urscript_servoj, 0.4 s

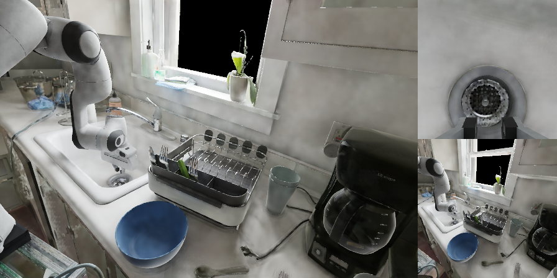R joints 5 56 2 -117 -13 172 64, 516 81 -134, -1 0 -100, 0 -100 0, 21. Camera -109 -601 483, 85 32 -42, 40 -91 11
servoj([0.0860, 0.9716, 0.0341, -2.0417, -0.2316, 3.0054, 1.1214])
rq_move(186)

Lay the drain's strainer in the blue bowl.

servoj([0.1076, 1.0805, 0.0213, -1.9733, -0.2323, 3.0457, 1.1355])
rq_move(177)
